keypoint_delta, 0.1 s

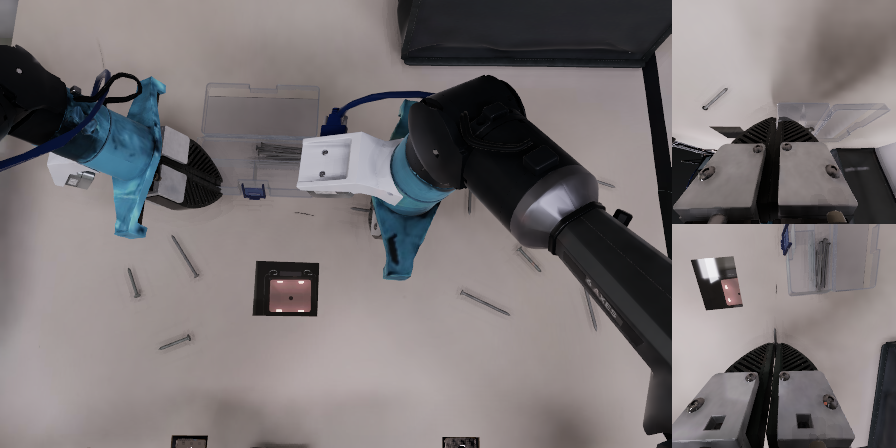R 39 638 194, -19 98 6, 11 -3 99, 2. L -151 664 231, 52 85 -3, 4 1 100, 2. Camera 692, -1 96 27, 100 1 0

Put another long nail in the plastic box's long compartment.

R490486534481494509479494500 L500500500500500495500500504
